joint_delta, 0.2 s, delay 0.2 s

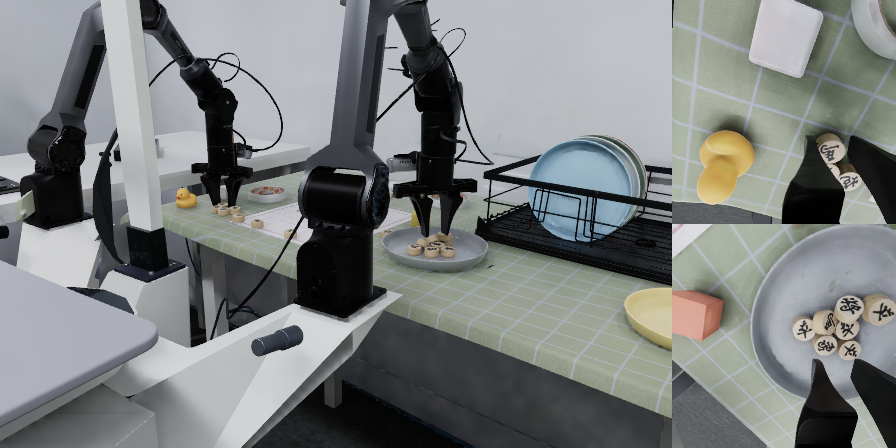R joints 7 108 -58 -1 43 -44, 322 -270 58, 0 0 -100, 76 -65 0, 32. L joints -6 117 -63 -1 39 -23, 347 251 18, 0 0 -100, 21 -98 0, 32. Camera -567 -676 372, 79 54 -30, 57 -82 0

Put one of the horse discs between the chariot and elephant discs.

R500500500500500500499 L499507501500499499484
